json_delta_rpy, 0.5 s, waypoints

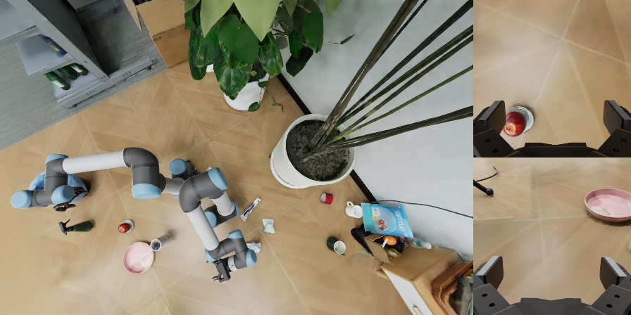R -122 -456 247, -89 12 -45, 13 99 0, 85. L -539 288 365, 1 0 -100, 93 37 1, 85. Camera 222 -190 1437, 12 19 -97, 85 -53 0

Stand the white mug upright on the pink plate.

{"right": {"position": {"x": 98.2, "y": -163.3, "z": 14.9}, "rotation": {"roll": 3.2, "pitch": -12.3, "yaw": 22.5}}, "left": {"position": {"x": 0.2, "y": 0.0, "z": -0.1}, "rotation": {"roll": 0.0, "pitch": -0.1, "yaw": 0.1}}}
